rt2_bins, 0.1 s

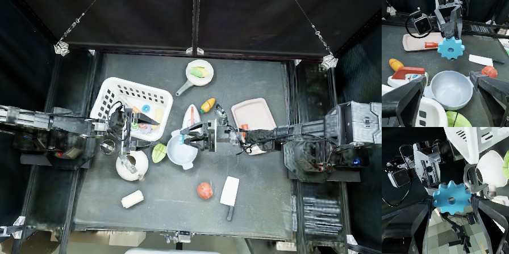R 14 17 177, 2 99 -12, -30 -11 -95, 50. L 20 110 184, 4 -98 -22, -99 -8 15, 60. Camera -164 -11 962, 26 1 -97, 5 -100 0

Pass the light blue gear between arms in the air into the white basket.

0 127 129 128 135 129 129 85 126 127 128 117 121 125 1
